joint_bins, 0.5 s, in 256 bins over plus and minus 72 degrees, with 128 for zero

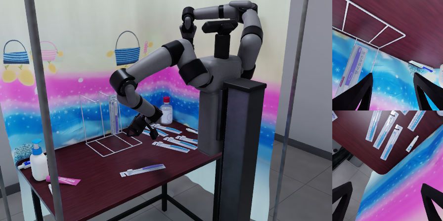R joints -116 48 -87 -97 83 81 -31, 361 -169 472, 4 0 -100, 67 -74 2, 89. L joints -48 63 -98 -123 -87 43 -55, 381 189 167, 69 20 -70, -50 82 -26, 52. Camera -844 991 811, 72 -61 -34, -65 -76 0

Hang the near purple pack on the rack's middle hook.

128 128 128 128 128 128 128 252 142 140 152 118 190 119 134 144
